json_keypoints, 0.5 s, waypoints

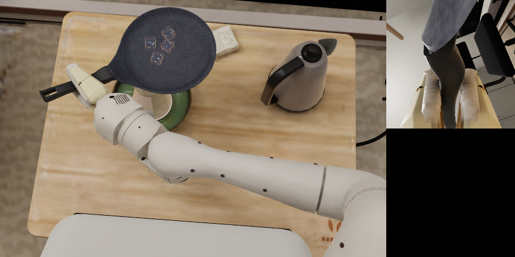R 547 249 299, 62 78 -9, -32 15 -93, 32. Camera 147 -27 1333, 29 2 -96, 7 -100 0
{"arm": {"points": [473.6, 155.1, 310.3, 556.0, 245.2, 323.9, 539.0, 252.9, 274.9]}}

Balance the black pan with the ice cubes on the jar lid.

{"arm": {"points": [472.6, 153.7, 297.8, 549.7, 246.1, 296.2, 543.2, 249.0, 277.5]}}
